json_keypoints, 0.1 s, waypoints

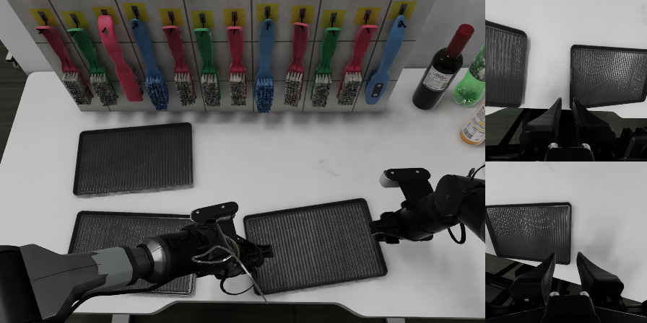R 242 -246 86, 7 21 -98, 16 -97 -19, 37. L 183 36 77, 15 -17 -98, 17 -97 19, 20. Camera -6 -2 853, 46 4 -89, 3 -100 -3
{"right": {"points": [234.2, -270.8, 203.6, 237.6, -218.3, 92.0, 246.6, -273.8, 80.9]}, "left": {"points": [165.3, 56.1, 194.1, 186.2, 17.0, 80.8, 179.4, 55.3, 73.3]}}

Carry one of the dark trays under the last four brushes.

{"right": {"points": [230.6, -271.5, 190.4, 224.6, -218.6, 79.0, 233.7, -274.2, 67.1]}, "left": {"points": [160.9, 44.2, 189.2, 182.2, 4.2, 76.5, 175.2, 41.1, 68.6]}}
